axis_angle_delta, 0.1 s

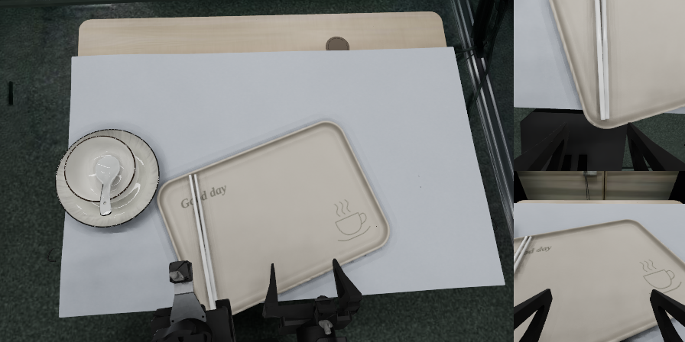R 439 -227 76, 93 1 -37, 1 -100 0, 99. L 388 -60 72, 26 -7 -96, 8 -99 10, 59. Camera 470 -115 685, 22 -7 -97, -7 -100 6

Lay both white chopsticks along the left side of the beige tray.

right position: 0.1 0.1 0.2
left position: -0.3 2.7 2.1; rotation: 0.16 -0.17 -0.97 3.9; gripper: 6.0
